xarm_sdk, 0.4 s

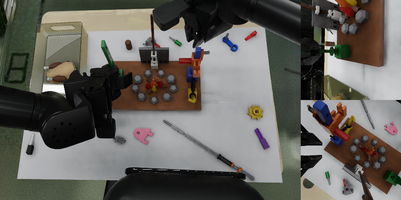R 514 -71 152, -18 4 -98, 82 56 -13, 19. L 443 167 115, 70 0 -71, 1 100 0, 8. Camera 137 8 821, 29 6 -96, 1 -100 -6
right.set_servo_cartesian([513.8, -71.4, 151.5, -172.7, -7.6, 123.5])
right.set_gripper_position(157)
left.set_servo_cartesian([442.7, 166.9, 115.1, 180.0, 44.4, 179.6])
left.set_gripper_position(64)

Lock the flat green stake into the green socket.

right.set_gripper_position(163)
left.set_servo_cartesian([442.6, 166.2, 100.6, 180.1, 44.4, 179.6])
left.set_gripper_position(0)
